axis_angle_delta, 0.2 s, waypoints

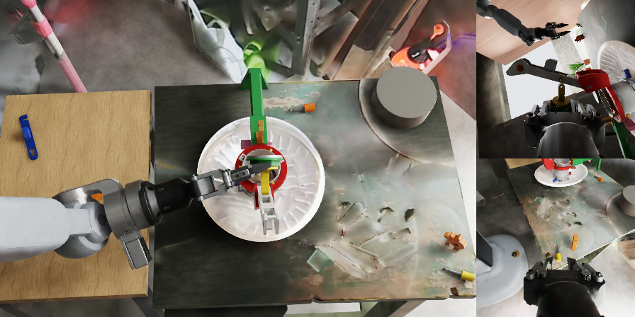R 360 -323 48, 22 56 -80, 93 -36 1, 32. L 466 52 158, 34 -93 13, 42 3 -91, 45. Camera 92 60 959, 43 4 -90, 8 -100 0

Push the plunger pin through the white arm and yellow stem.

right position: -0.3 -0.4 -0.5; rotation: 0.32 0.67 -0.67 1.5; gripper: 3.1
left position: 0.0 0.0 0.0; gripper: 0.0
